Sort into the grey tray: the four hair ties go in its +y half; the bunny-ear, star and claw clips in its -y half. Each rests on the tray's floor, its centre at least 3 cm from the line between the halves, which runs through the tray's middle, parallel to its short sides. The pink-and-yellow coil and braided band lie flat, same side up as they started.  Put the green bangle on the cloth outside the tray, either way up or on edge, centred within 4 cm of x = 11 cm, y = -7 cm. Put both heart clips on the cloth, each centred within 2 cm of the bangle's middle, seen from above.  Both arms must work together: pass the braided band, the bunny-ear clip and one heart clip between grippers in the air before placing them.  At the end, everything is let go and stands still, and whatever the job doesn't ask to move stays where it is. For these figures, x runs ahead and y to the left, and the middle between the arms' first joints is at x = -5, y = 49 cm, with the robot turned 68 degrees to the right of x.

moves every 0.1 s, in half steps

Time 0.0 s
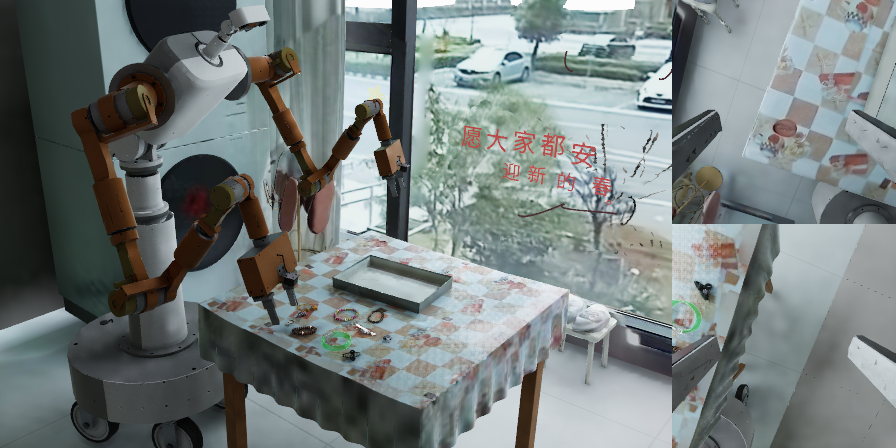C520 R476677582528595490466501406084e401672598 L552676798527596489465499406084e487673829

R498502494e494500496
R495506485497498499500e478500485
R487516469493496498500e452498466
R477522453490496497500e427492449
R469526441490494497500e408484437
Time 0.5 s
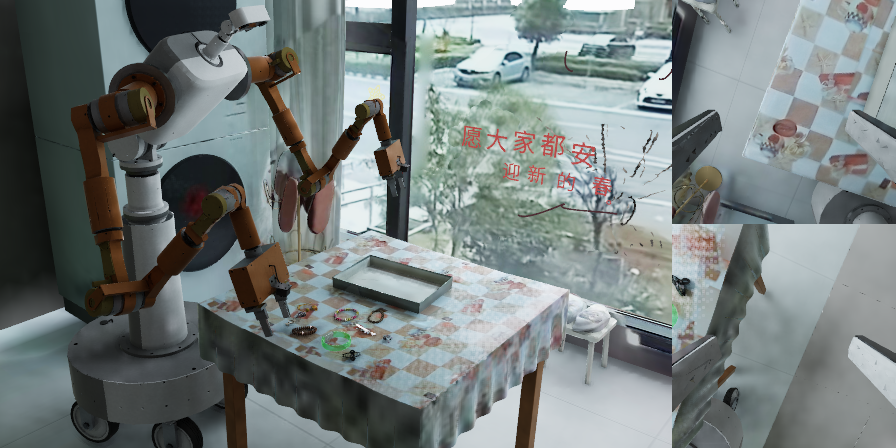C520 R471681574530595487468497405084e389670589 L552676798527596489466499406084e487673829

R460526434490492497500e390472424
R454524431490490497500e379454416
R451518434490486497500e374434409
R450510441494484496500e373414405
R451504452497484497500e381392404
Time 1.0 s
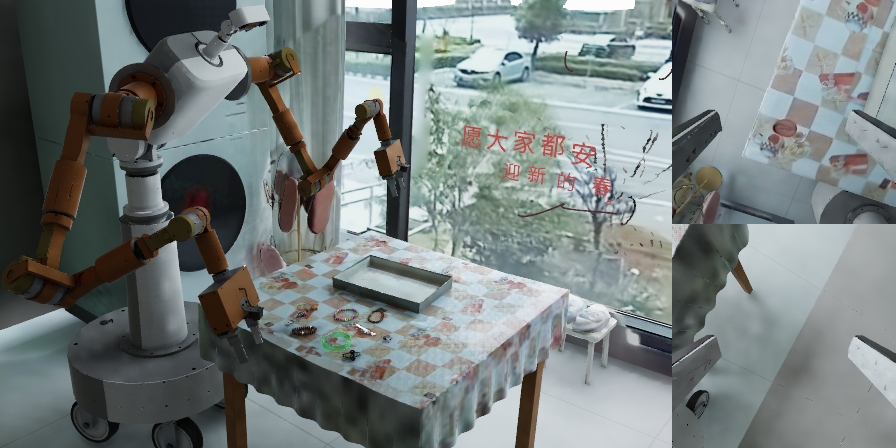C520 R459686556535592484479491403084e358653566 L552676798527596489466499406084e487673829

R456498465501484497500e398372403
R461490480506482498500e418356406
R468486494509482501500e443344412
R478484510511486502500e471340419
R487484524515488501500e494342430
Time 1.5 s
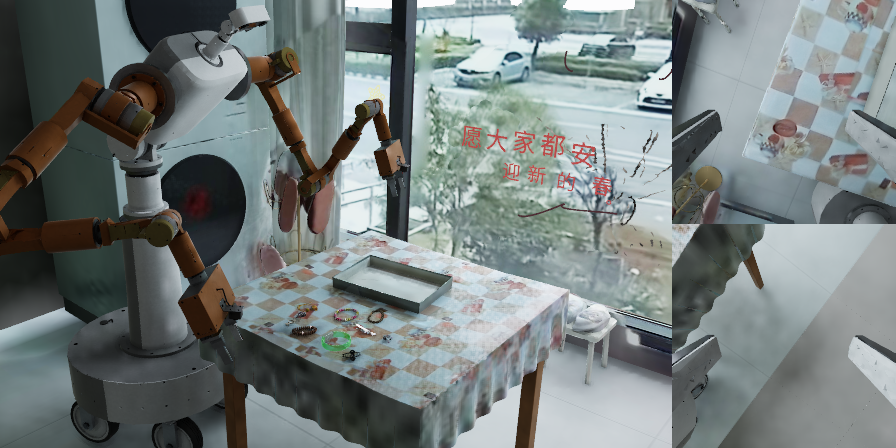C520 R452682554539592497493500400084e342614542 L552676798527596489466499406084e487673829

R494486536520488502500e517348439
R498490543520492503500e539362448
R503494550521496505500e555380457
R506498553519498506500e565398467
R507504550519500506500e568418476
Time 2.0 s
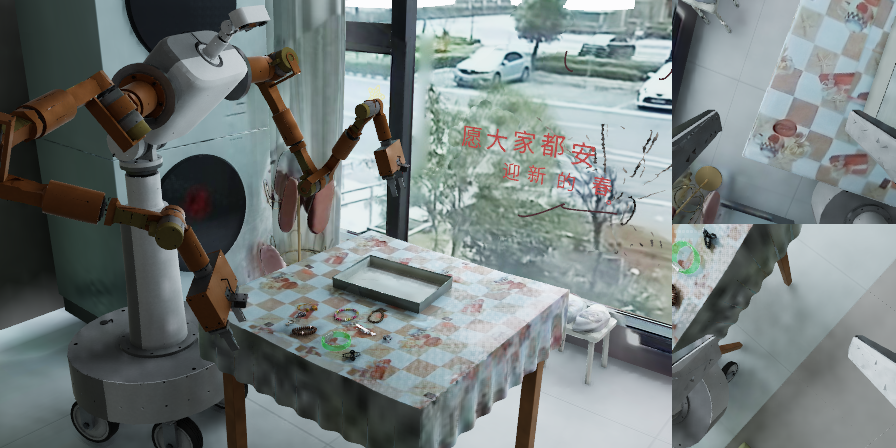C520 R453680566536592516497519402084e353581530 L552676798527596489466499406084e487673829

R508506546517500507500e564438482
R507506538513502506500e555454489
R508504529510502503500e540468494
R502504516505502502500e522484496
R498502507e506496500
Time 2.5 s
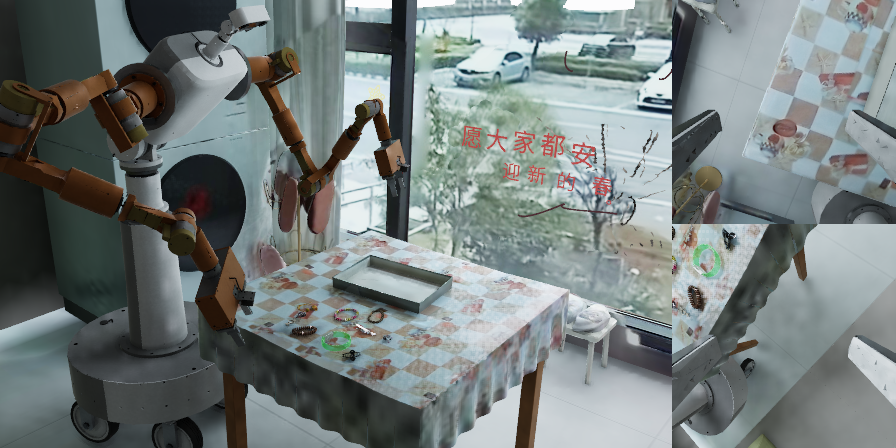C520 R455681573533591524495527404084e365571527 L552676798527596489466499406084e487673829

hold
hold
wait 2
R500502500498498501500e504498501
R502506495493496505500e525488498
R505510490484492510500e554476496
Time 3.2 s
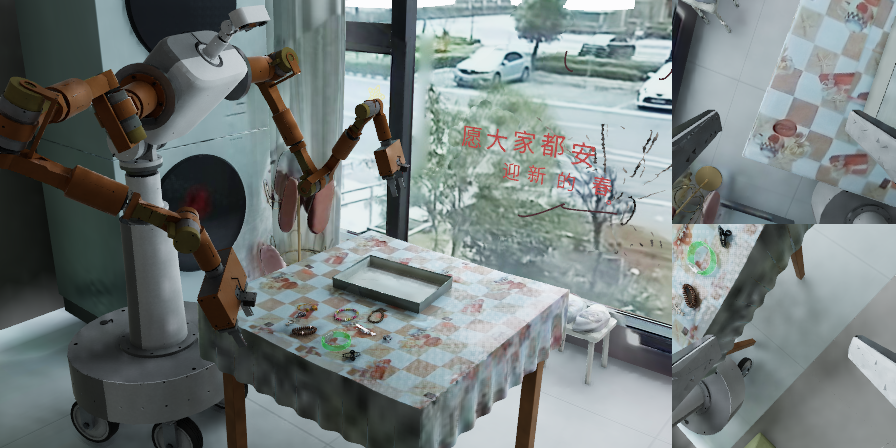C520 R456682572531593521496523403084e370569527 L552676798527596489466499406084e487673829

R509516488477486512500e582470497
R521518495473482514500e608472500
R532526506470482513500e632482506
R545536525469480509500e648498518
R556544550472476506500e661522528
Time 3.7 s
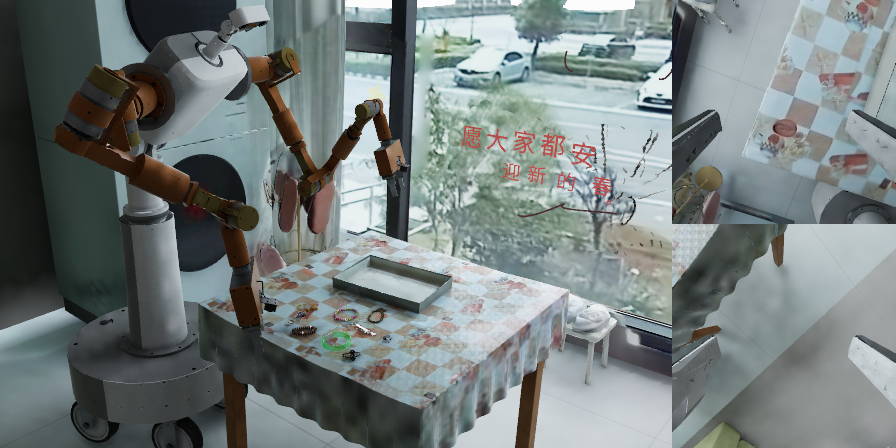C520 R465689574519598499510497401084e402567530 L552676798527596489466499406084e487673829

R565554581478476499500e661546543
R565562613485480495500e655572555
R560566644494482489500e643596568
R549566667502486487500e622612576
R536560680509490484500e599620582
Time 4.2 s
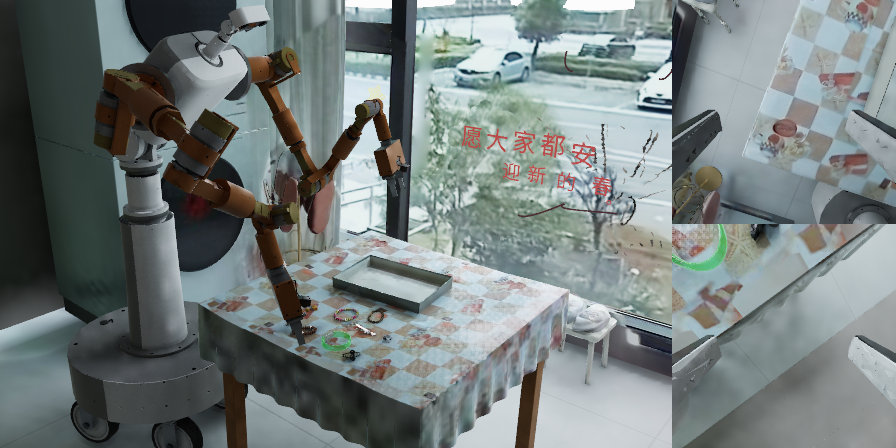C520 R482705610530595495523488403084e439588546 L552676798527596489466499406084e487673829

R522550681516496484500e574618582
R509538669517500488500e553610577
R500526644518502490500e533594569
R496516608514502493500e517568549
R496506561509502497500e508540529
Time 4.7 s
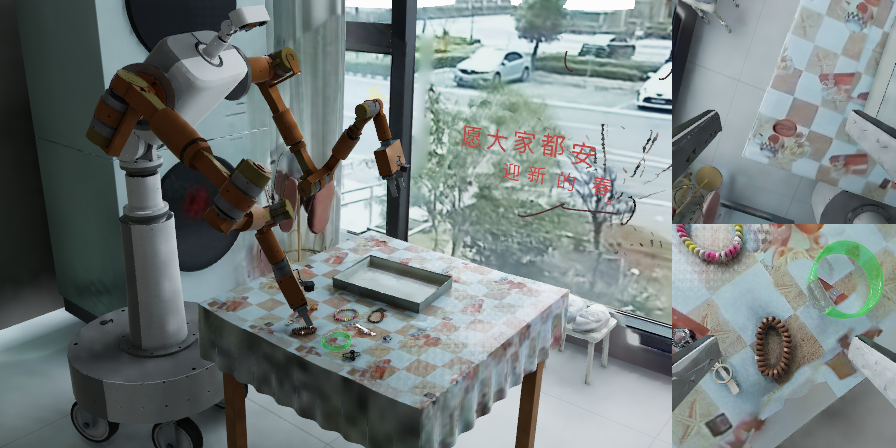C520 R483712647539592508521500402084e450612563 L552676798527596489466499406084e487673829

R497502522e501514510
hold
hold
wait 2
R500510500500500500495
R498520501500500500495
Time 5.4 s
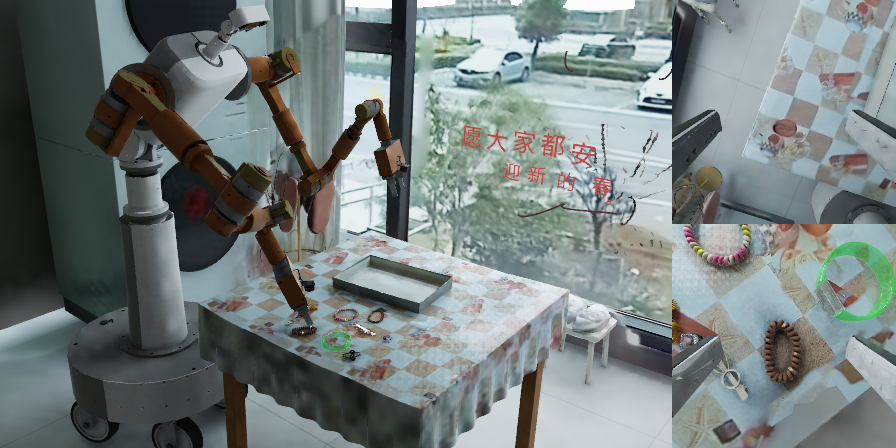C520 R484713648540591508520500402080e450614564 L552676798527596489466499406084e487673829

R498524501500500500495
R499524503500500500495
R499524503500500500495
R498522501500500500495
R498520501500500500495
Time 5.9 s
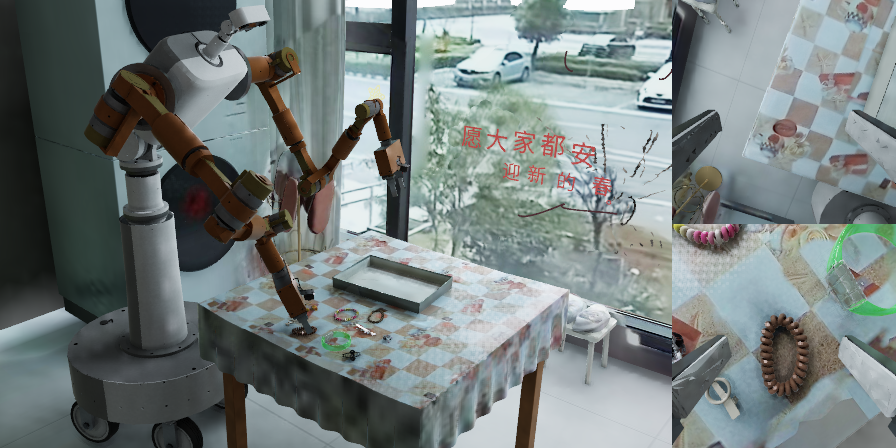C520 R484719649540591508520500402069e450618566 L552676798527596489466499406084e487673829

R498518501500500500495e505502509
R498514501500500500495e507500508
R500510500500498500495
R502508499500500500495
R500508500
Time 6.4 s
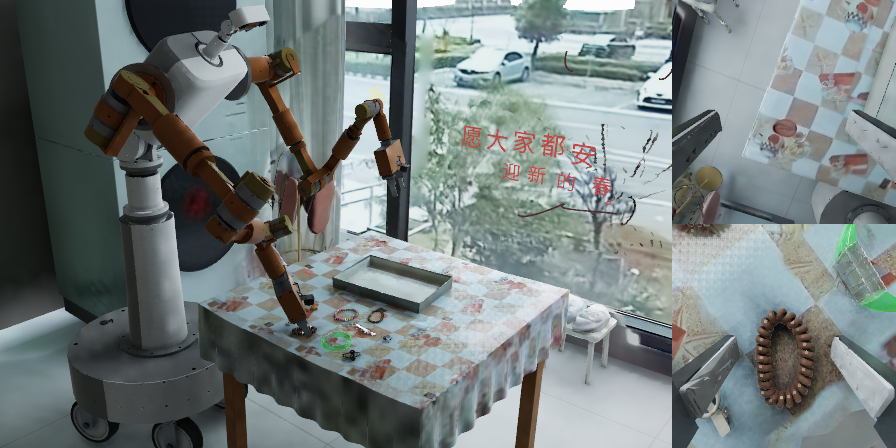C520 R483723649540591508520500402059e450618567 L552676798527596489466499406084e487673829

R500506500
R500506500
R500502500500498500495
R501500502500500500495
R498502501500498500495
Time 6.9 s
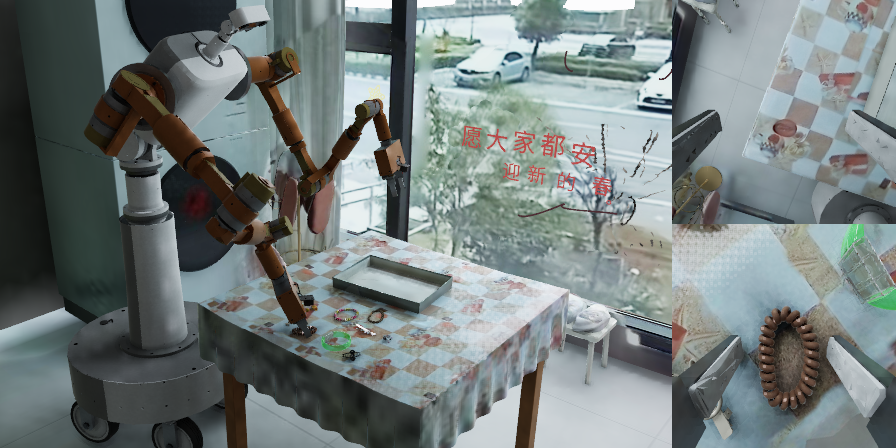C520 R483723649540591509521501402053e450619567 L552676798527596489466499406084e487673829

R500498500500500500495
R502500499500500500495
R500500500500500500495
R499500498500500500495
R500500500500500500495
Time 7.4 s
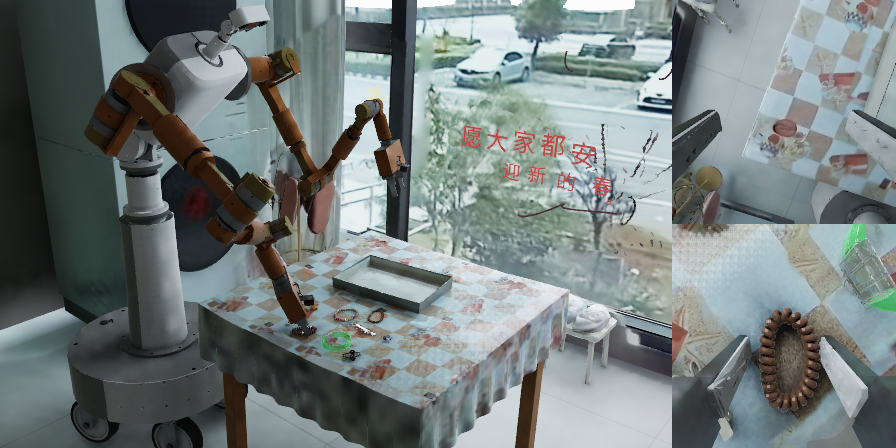C520 R483723649540591509521501402042e450619567 L552676798527596489466499406084e487673829

R500500500500500500495
R500500500500500500495
R500500500500500500495
R500500500500500500495
R500500500500500500495
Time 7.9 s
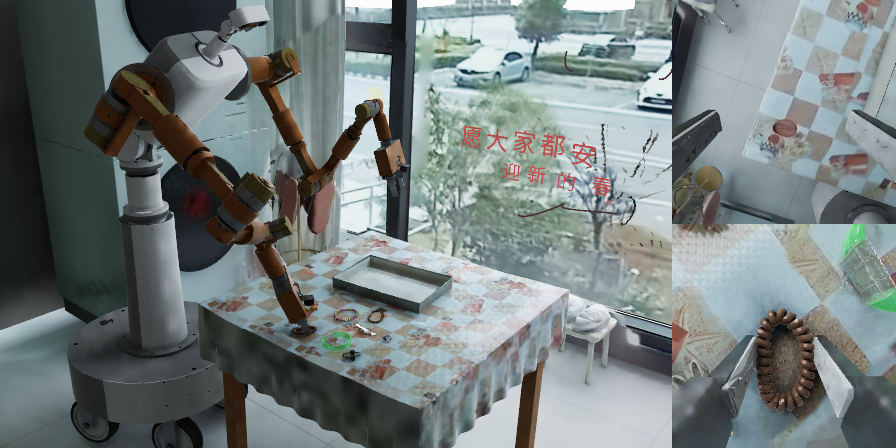C520 R483723649540591509521501402034e450619567 L552676798527596489466499406084e487673829

R498500501500498500495
R498502501498500501495
R500492500498500501507
R500482500
R500478500
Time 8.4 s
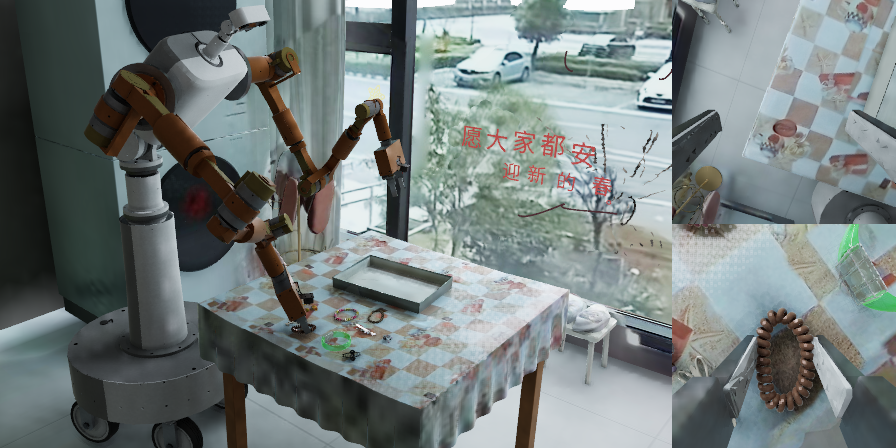C520 R483721649540591508521500402033e451618567 L552676798527596489466499406084e487673829

R502478499
R502478499
R500476500
R500476500
R502476499
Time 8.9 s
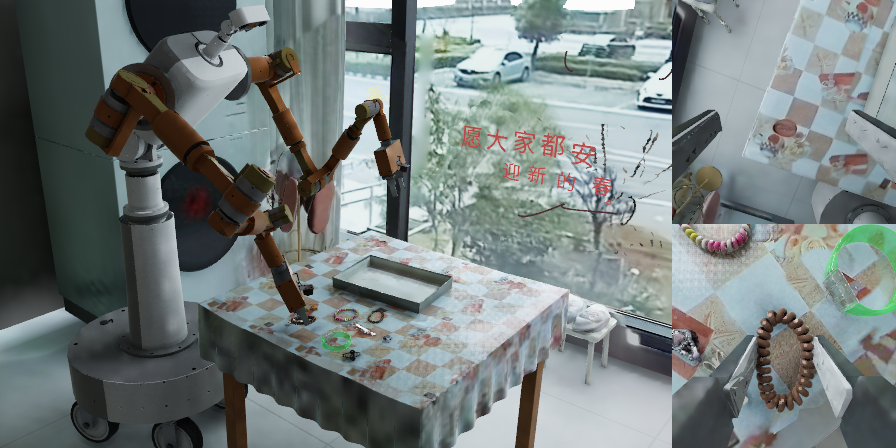C520 R483715649540591508521500402033e452614566 L552676798527596489466499406084e487673829

R500478500
R500478500
R500478500e512474498
R502476499e513472500
R502486499
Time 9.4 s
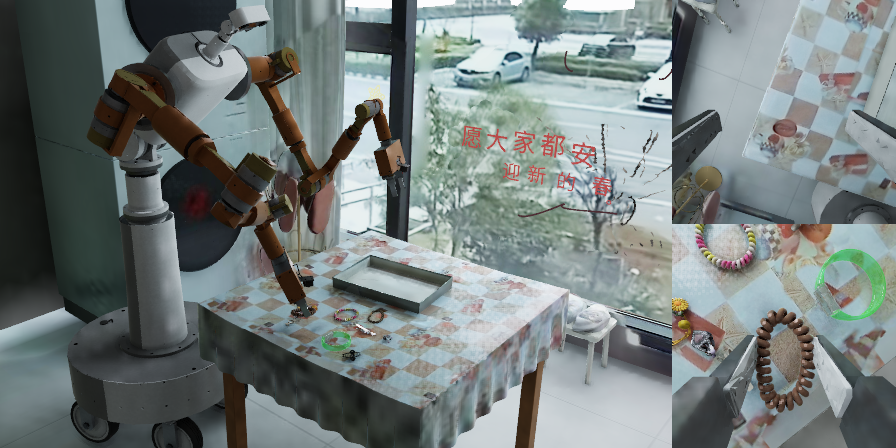C520 R483709649540591508521500402033e453610565 L552676798527596489466499406084e487673829

hold
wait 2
R503500503e500500500
R510500511500496500500e502506506
R520502521497490499500e504512511
R530502530497488497500e509518520
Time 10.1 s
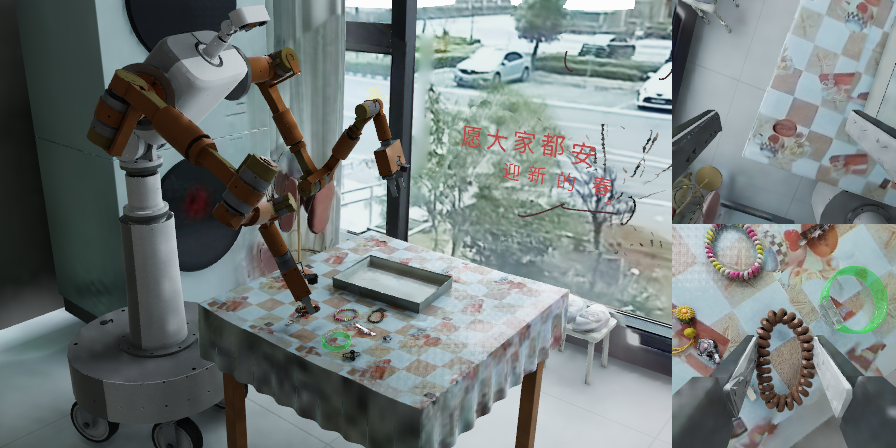C520 R486709651540591508524498403033e454611566 L552676798527596489466499406084e487673829

R536502540497486497500e512522528
R543502549495482498500e515526535
R545502556495480498500e514532540
R548500564495478498500e513534544
R547500568496476499500e514538550
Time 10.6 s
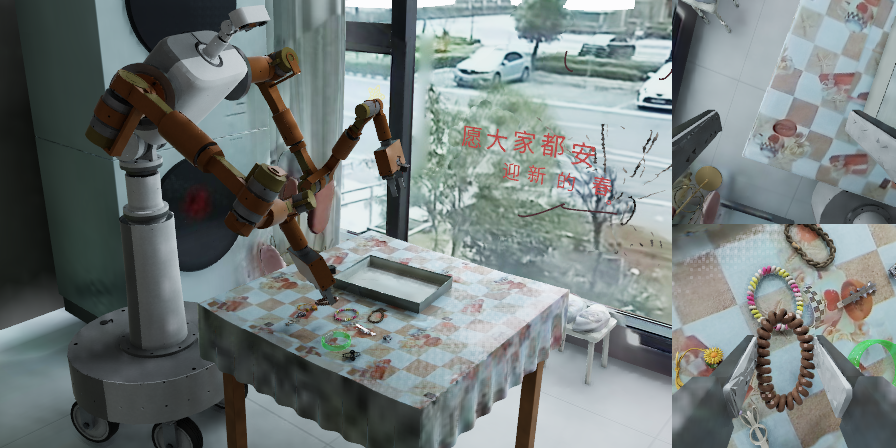C520 R499709666541591512544492410033e458619578 L552676798527596489466499406084e487673829

R547500573496476501500e510538554
R544500576496476501500e510540558
R543498578496474501500e509540561
R539498580499474503500e505540562
R532500578501474504500e503538563
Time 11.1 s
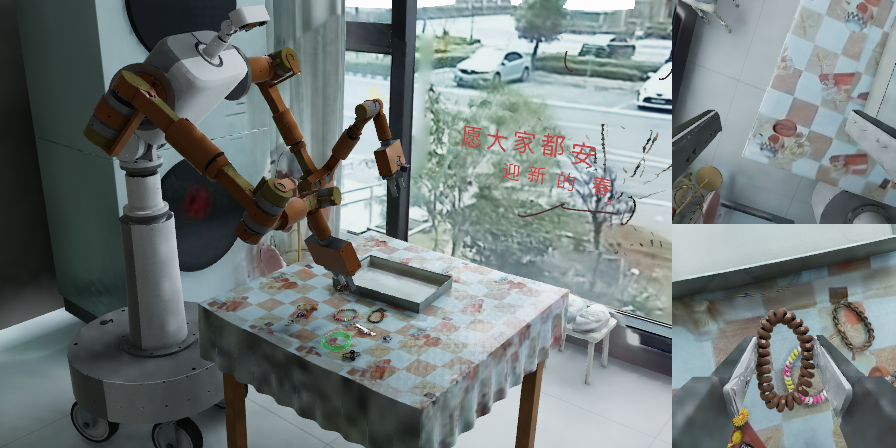C520 R511709687535592519565490425033e460630593 L552676798527596489466499406084e487673829

R527500575501474504500e501536563
R522500575501476504500e499534564
R517500572504476505500e497532563
R511500566505476507500e495530557
R507502561504480505500e494526555
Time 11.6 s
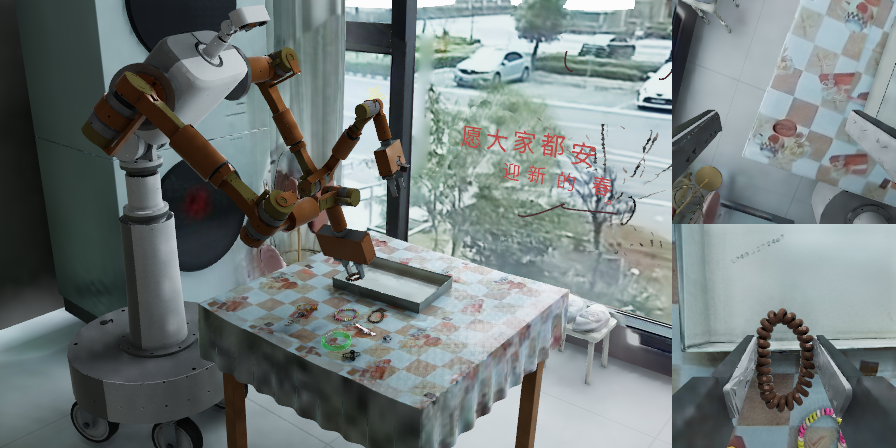C520 R517709705526592528582495442033e459638609 L552676798527596489466499406084e487673829

R505502556506482504500e494522549
R500500549506482504500e494518542
R499500540506484504500e494516536
R497502535506488504500e494512530
R498502524503492503500e497508520
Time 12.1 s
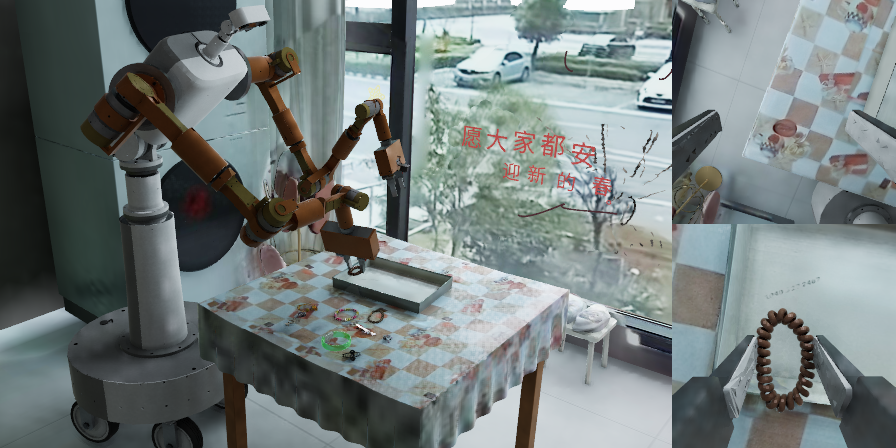C520 R517709716518592536589500455033e458642619 L552676798527596489466499406084e487673829

R498500513e498504511
R499500504e499502503
hold
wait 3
R501510502
R503522501
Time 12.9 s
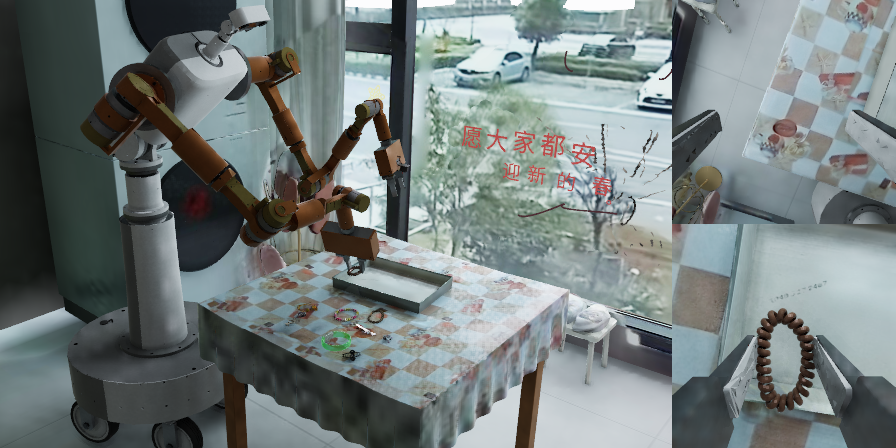C520 R517711717517592536590501456033e457643621 L552676798527596489466499406084e487673829

R503526501
R501526502
R501526502
R501526502
R500522500
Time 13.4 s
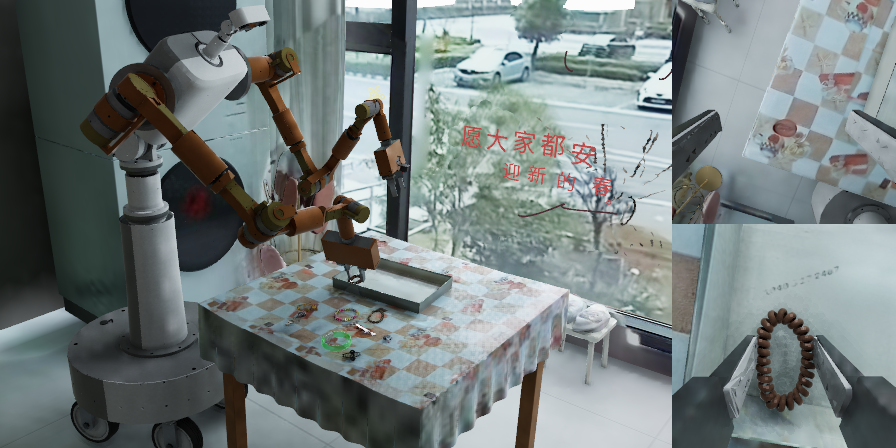C520 R517717718517592536590501456033e456645623 L552676798527596489466499406084e487673829

R500518500
R500512500
R498510501
R500508500
R500506500
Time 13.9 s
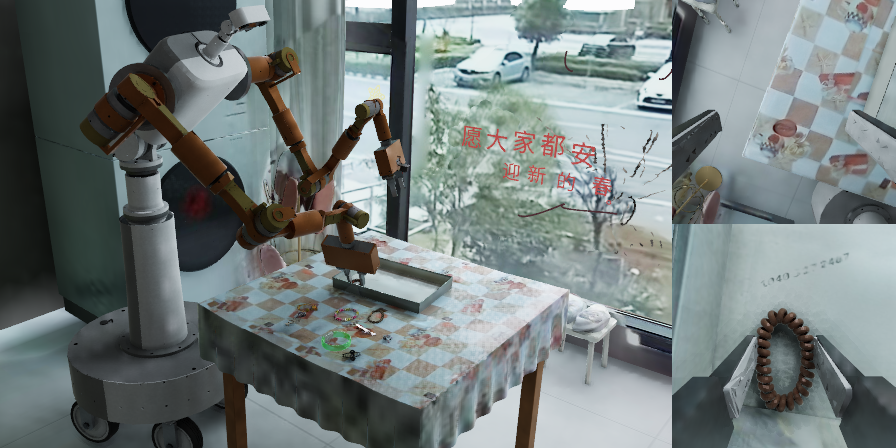C520 R517721718517592536590501456033e455646623 L552676798527596489466499406084e487673829

R500502500500500500517
R498502501500500500517
R500500500
hold
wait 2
R501490502
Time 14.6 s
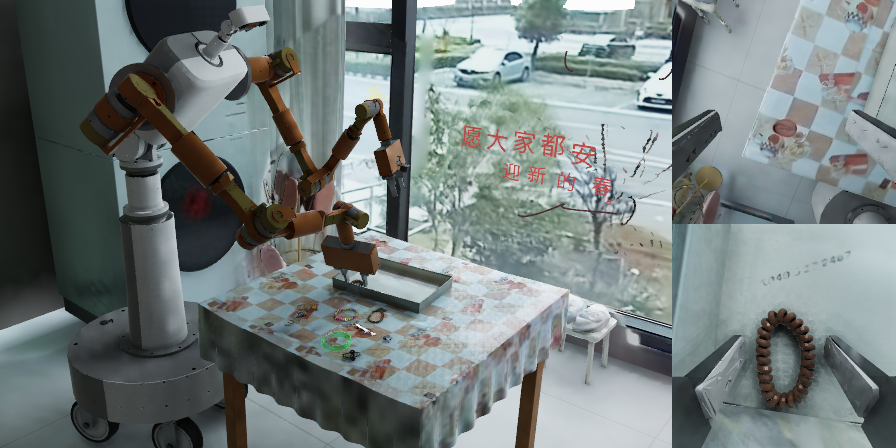C520 R517721718517592536590501456050e455646623 L552676798527596489466499406084e487673829

R500480500
R500476500
R500474500
R500474500
R500474500
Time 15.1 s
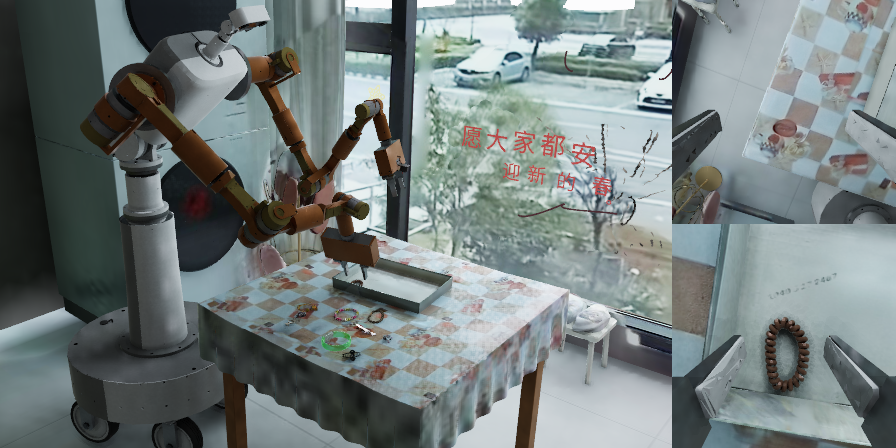C520 R517715718517592536590501456050e456644622 L552676798527596489466499406084e487673829

R500474500
R502474499
R502474499500500500529
R500474500500500500529
R500486500500500500509
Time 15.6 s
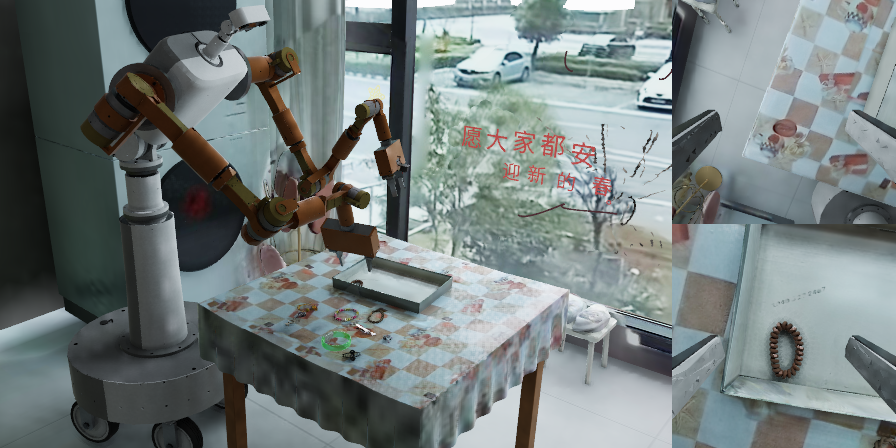C520 R517708718517592536590501456079e458642621 L552676798527596489466499406084e487673829

hold
hold
hold
R499504479502504499500e491508482
R496514429503514501500e472522438
R489526368501526502500e449532393
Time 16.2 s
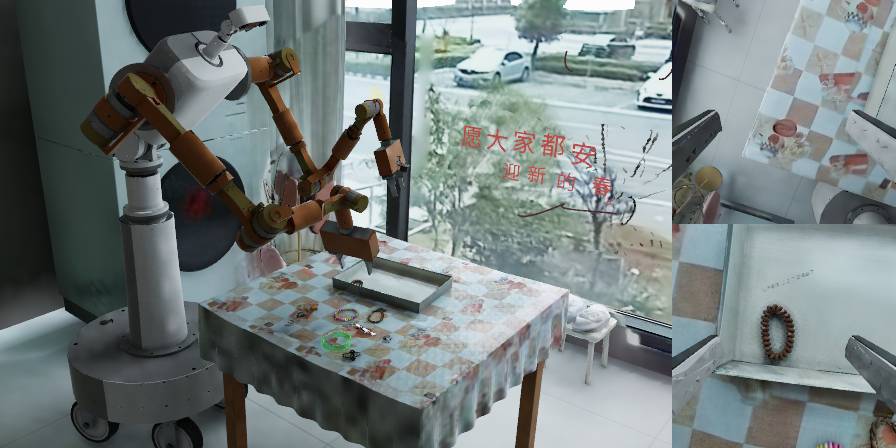C520 R517708712518591537588502452079e456644615 L552676798527596489466499406084e487673829

R480530329500532500500e428532362
R469524322499532498500e418522359
R465514347497526499500e426508382
R474506403497514499500e451500428
R489502464e482500472
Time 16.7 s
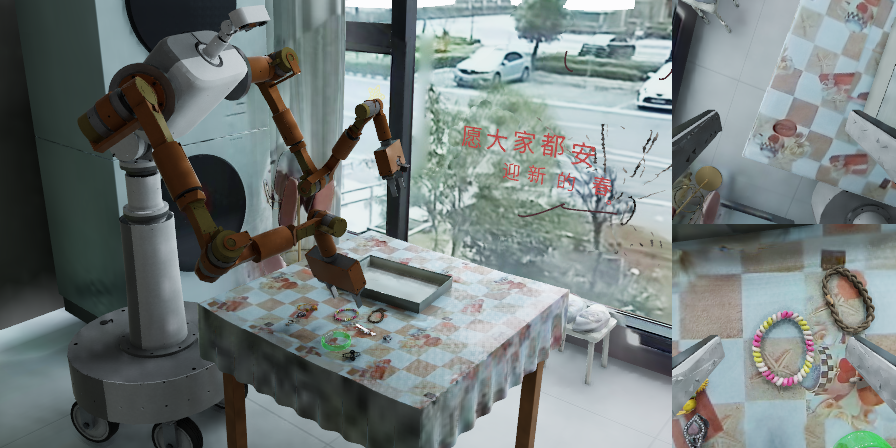C520 R510713672527591530573500432079e438649584 L552676798527596489466499406084e487673829

R498502494
hold
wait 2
R499508503
R499516503
R499520503
